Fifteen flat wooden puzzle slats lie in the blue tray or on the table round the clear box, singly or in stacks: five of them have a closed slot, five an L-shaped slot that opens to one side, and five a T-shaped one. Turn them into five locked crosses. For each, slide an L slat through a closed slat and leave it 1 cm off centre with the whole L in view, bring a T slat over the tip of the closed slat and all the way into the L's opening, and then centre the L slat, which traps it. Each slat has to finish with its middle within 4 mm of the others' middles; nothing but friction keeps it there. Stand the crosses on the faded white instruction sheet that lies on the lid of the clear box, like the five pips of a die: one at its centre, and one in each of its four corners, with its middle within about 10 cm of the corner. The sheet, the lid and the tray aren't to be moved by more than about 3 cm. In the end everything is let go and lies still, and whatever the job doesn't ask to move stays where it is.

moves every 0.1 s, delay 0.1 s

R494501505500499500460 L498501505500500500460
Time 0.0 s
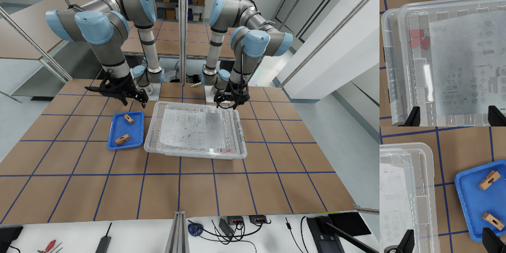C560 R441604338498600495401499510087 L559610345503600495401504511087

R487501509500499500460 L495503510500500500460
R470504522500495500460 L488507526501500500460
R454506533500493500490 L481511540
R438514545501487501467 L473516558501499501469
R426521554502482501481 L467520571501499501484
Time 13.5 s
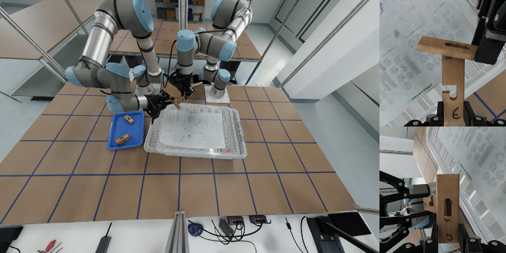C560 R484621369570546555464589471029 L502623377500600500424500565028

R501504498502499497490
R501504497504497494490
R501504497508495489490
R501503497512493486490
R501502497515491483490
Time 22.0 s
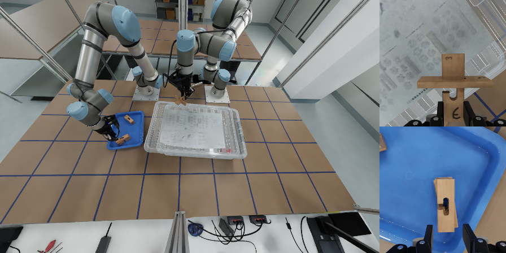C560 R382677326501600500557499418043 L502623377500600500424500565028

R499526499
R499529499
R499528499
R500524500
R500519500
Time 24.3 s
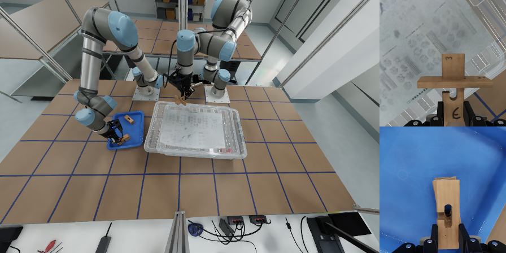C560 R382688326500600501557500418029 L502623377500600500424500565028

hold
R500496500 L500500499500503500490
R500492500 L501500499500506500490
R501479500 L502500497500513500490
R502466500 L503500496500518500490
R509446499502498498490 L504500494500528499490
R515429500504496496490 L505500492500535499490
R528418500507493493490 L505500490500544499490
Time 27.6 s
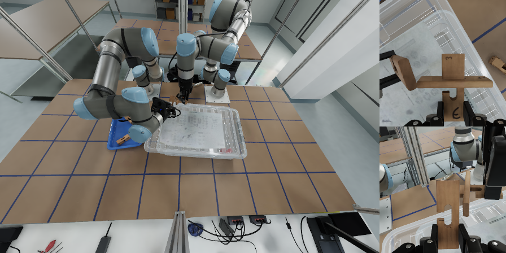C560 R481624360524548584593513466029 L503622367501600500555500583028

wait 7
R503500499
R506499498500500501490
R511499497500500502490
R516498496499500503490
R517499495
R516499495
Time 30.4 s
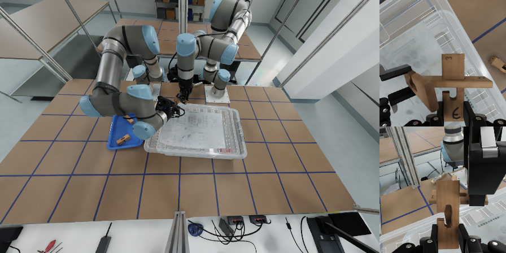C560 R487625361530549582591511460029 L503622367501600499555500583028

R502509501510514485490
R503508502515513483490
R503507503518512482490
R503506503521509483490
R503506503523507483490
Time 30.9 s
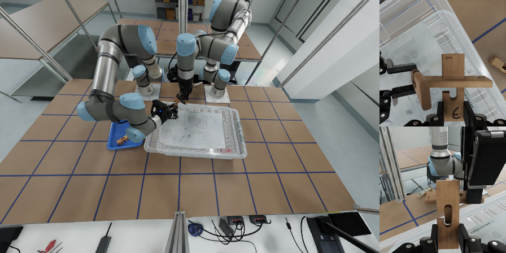C560 R488627362547534581586503449029 L503622367501600499555500583028

R504504504522504485490
R504503505520503486490
R504501505516502490490
R505500505512501492490
R504500504507501495490
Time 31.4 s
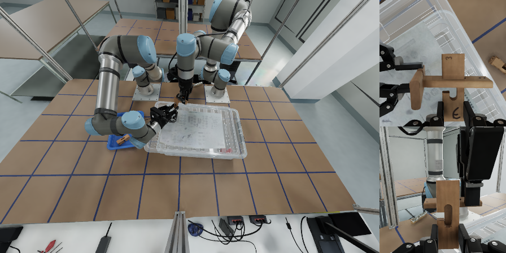C560 R489628364554508583584501445029 L503622367501600499555500583028

R503500502504500497490
R502500501
hold
hold
hold
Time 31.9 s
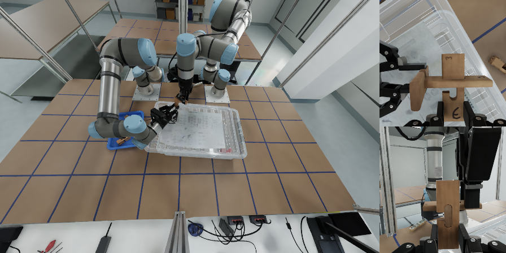C560 R490628365555503584584501445029 L503622367501600499555500583028

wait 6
R500500502
R501500503
R504499506
R506498509
R507498509
R506498509
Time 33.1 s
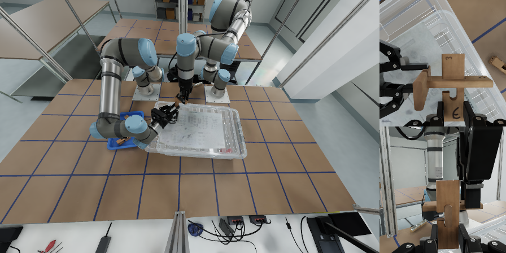C560 R491628366555502584584501445029 L503622367501600500555500583028

R506498508
R506498508
R506498507
R505499507
R504499506
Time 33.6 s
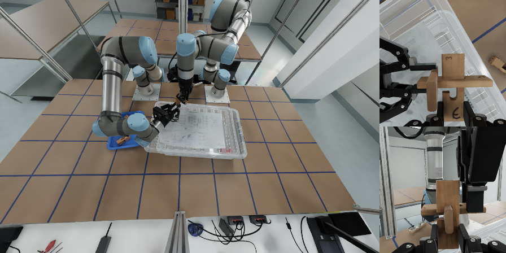C560 R492627368555502584584501445029 L503622367501600499555500583028

R502499505
R501499504
R500499503
R500499503
R500499503
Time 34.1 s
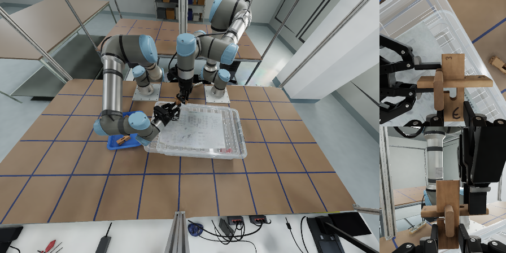C560 R493627369555502584584501445029 L503622367501600499555500583028

R502499503
R503499504
R503499504
R503499503
R501499502
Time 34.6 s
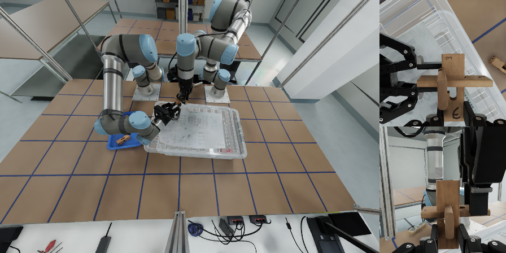C560 R493627370555502584584501445029 L503622367501600500555500583028

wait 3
R503500503500500499490
R506500506499501498490
R507501508
R508501508
R507500507
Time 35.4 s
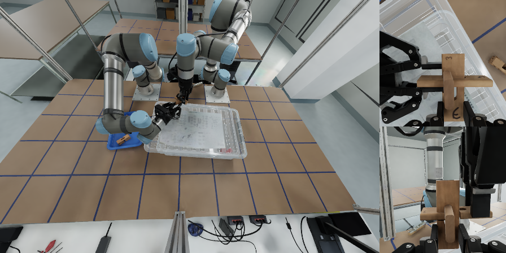C560 R494628372555502584584500445029 L503622367501600499555500583028

R505500506
R504500504 L499501501
R502500503 L498501501
L496501502
R501500500 L495500503
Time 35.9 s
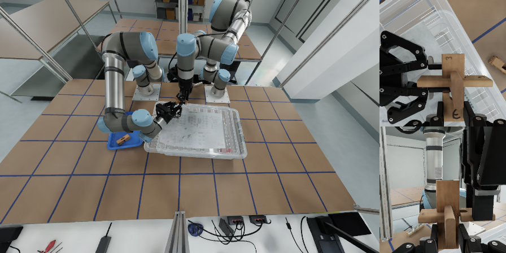C560 R496628373555502583583499445029 L503622367501600499555500583028

L493500504
R500500499 L492500505
L493500504
L494500503
L495501502
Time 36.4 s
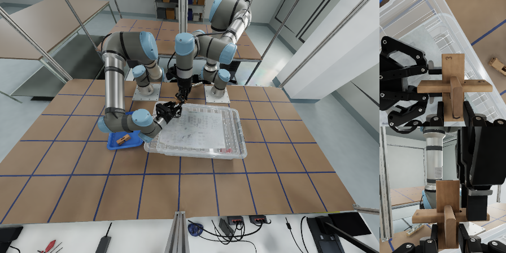C560 R496628373555502583583499445029 L501622369501600499555500583028

L497501502
L498501501
hold
hold
R500500499500500500514
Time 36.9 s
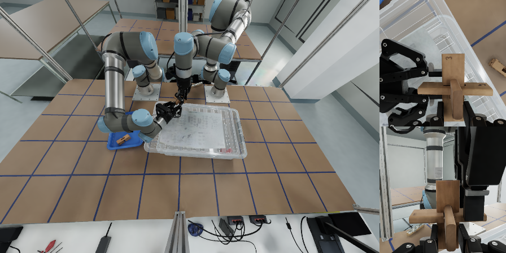C560 R496628373555502583583499445029 L501622369501600499555500583028

R500500499500500500514
R501500499500500500514
R501500499500500500514
R501500500500500500512
hold
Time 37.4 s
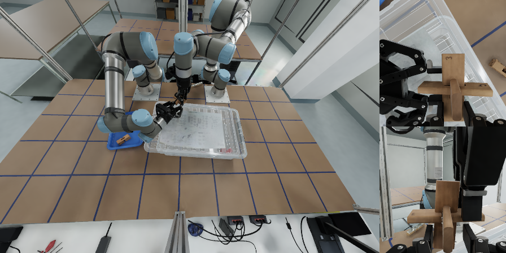C560 R496628373555502583583499445043 L500622369501600499555500583028

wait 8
R498501497
R496501494
R491502487
R487503481
R479504473
R472505467
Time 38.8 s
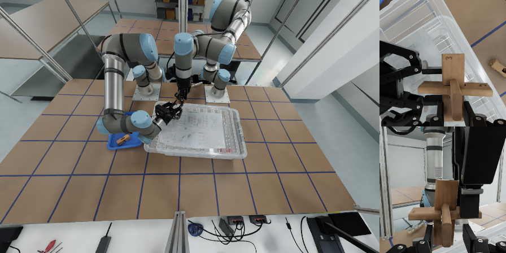C560 R494628371555502583583499445043 L500623369501600500555500583028

R459507464494500497500 L498500494502497500490
R448508463489499494500 L496500488503494500490
R428510466477498489500 L492501475509485502490
R412512470466496484500 L488502464513478503490
R401514478455493480500 L483505450521466507490
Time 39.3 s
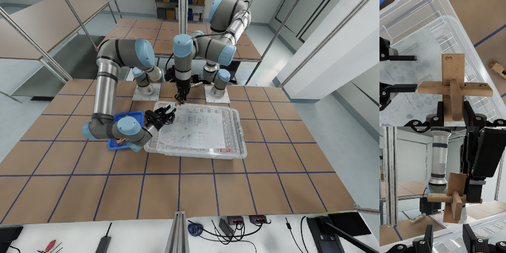C560 R482630361555507583584490446043 L500623366501600503551497586028

R396515485446490478500 L479507439527456510490
R391519495439485479500 L476510434530449514490
R388521501433482480500 L474512433531444518490
R388525508431477485500 L471517431531442523490
R390527512431475490500 L469522430530440527490
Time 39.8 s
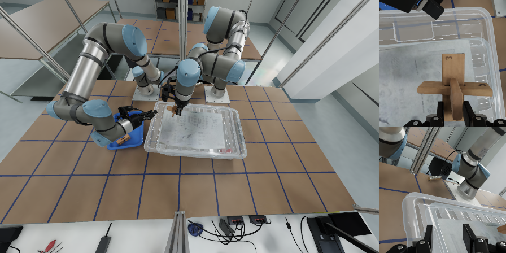C560 R451636357551541576581447474043 L493626349482595526511476597028

R391533518432471497500 L469529432526445528490
R392539522433469503500 L470535434522450528490
R398546524438468510500 L474541444517460525490
R403551526443468515500 L478545452513468522490
R412563526451470520500 L485541466509479516490
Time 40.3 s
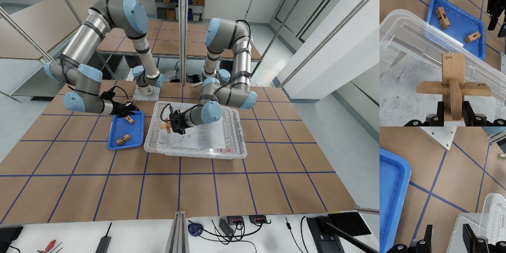C560 R418647362535583543576448539043 L484635330442577527471449581028

R419572525456472523500 L490535478506487511490
R435576522465477523500 L495526487503493506490
R448576518473481521500 L497518493502496503490
R464564514481487516500 L499511497501498501514
R476552510488491512500 L499506499500499501511
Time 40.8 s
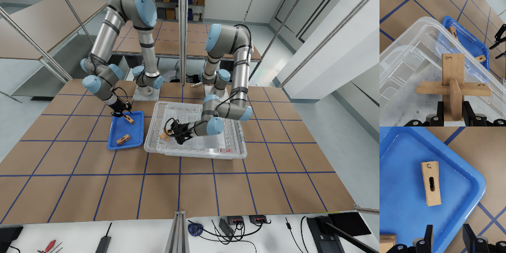C560 R396668369509599508567488574043 L481644323430568522466441573028

R486535506493495507500 L500503499500499500511
R492521504496497504500 L500502500500500500511
R496511502498499502500 L500501500500500500508
R497505501
R498502500
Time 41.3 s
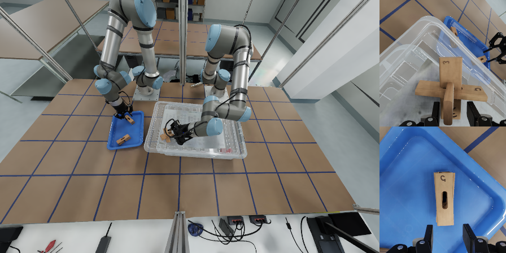C560 R392679371501600500563499578043 L481645323430568522465441573039

R498501500
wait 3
L502498499
L505496498
L512489496
L518482495
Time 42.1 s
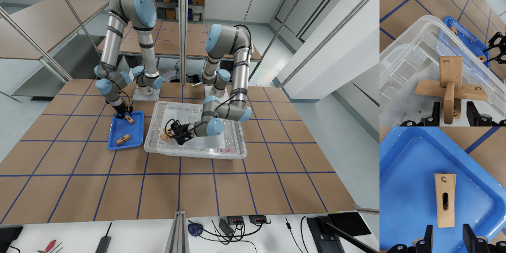C560 R391679371500600500563500578043 L481646323430568522465441573038

L530472500
L540464506499500499500
L553455524498502496500
L564449541496503493500
L568449560495505490500
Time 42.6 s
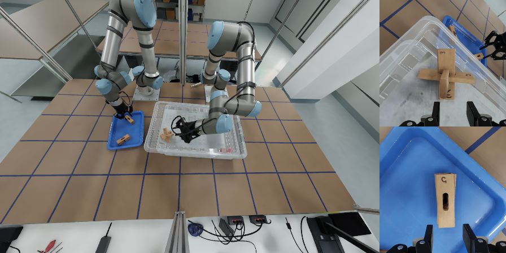C560 R391679371500600500563500578043 L491638324431569522465441573038

L569450573494506487500
L565455584493507485500
L562460592492508483500
L558469599491508482500
L554477603491509481500
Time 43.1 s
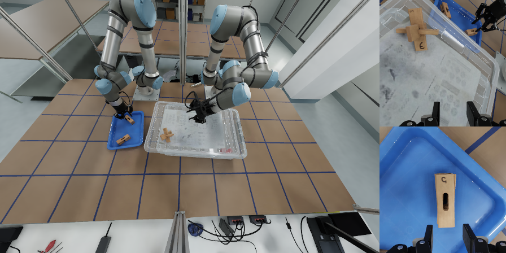C560 R391679371500600500563500578043 L511623346443579522462451579038

L550490606490509480500
L547500608490509480500
L543516606489509479500
L539529604489509479500
L535547596489508479500
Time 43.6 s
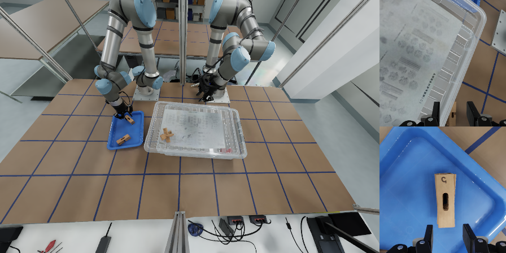C560 R391679371500600500563500578043 L525621378462591518462467586038

L531561590489508480500
L526579578489507480500
L522594569488507481500
L517604554489506482500
L514610543490506483500
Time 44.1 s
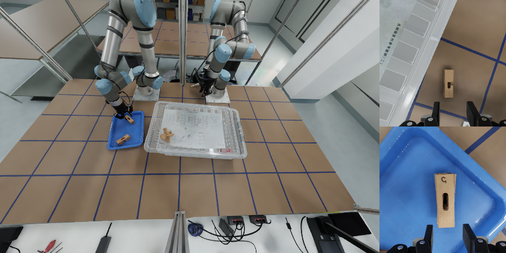C560 R391679371500600500563500578043 L534641404484598509464485592038

L510607531491505486500
L507602522493504489500
L505583515495503492500
L503565510496502495500
L502542506498501497500
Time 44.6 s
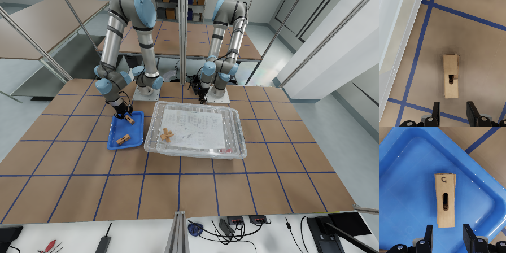C560 R391679371500600500563500578043 L537672413498600502468498595038

L501525503
L500513502
L500506501
L500502500
hold
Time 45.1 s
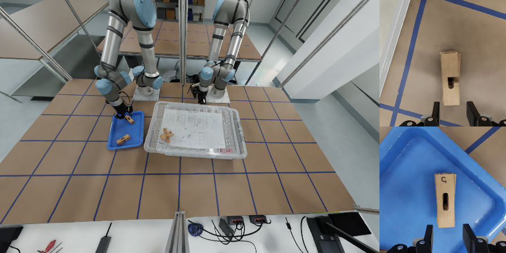C560 R391679371500600500563500578043 L537680414500600501469499595038

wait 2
R500504500 L500504500
R500508500500499500500 L500508500499499500500
R500518500 L500518500499498500500
R500526501500497500500 L501525500499497500500
R500529501 L501528500
R501528501 L501527501
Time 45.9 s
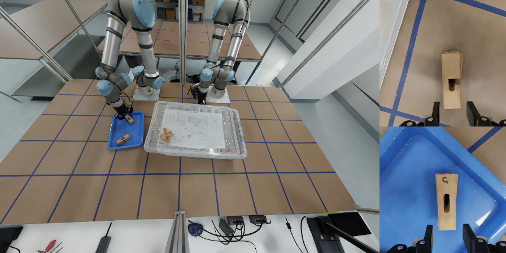C560 R391682371500600500562500578043 L537684414500600500467500595038

R501524501 L501523501
R501520501 L500518500
R501514501 L500513500
R500510500 L500509500
R500507500500499500492 L500506500
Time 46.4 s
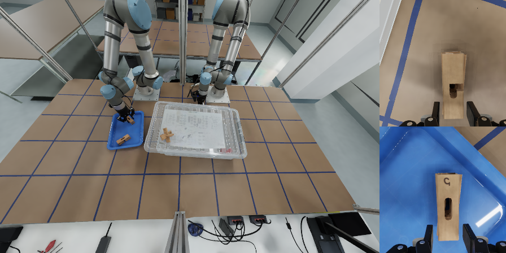C560 R391689371500600500561500579043 L538690414500600500466500594038

R500505500500499500492 L500504500
R500503501500500500460 L500502500
R501502501501500500460
R501501501501500500463
R501501501501500500465
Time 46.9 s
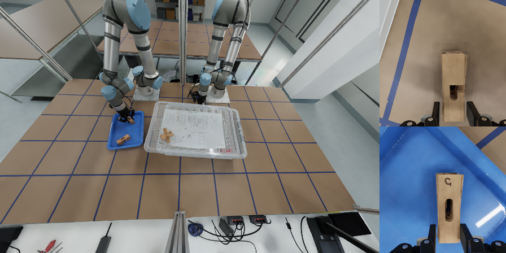C560 R391690370500600500560500580032 L538691414500600500466500594038

R500501501500500500471
R500501501500500500471
R500501501500500500471
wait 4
L500500500500499500461
L500500500500499500461
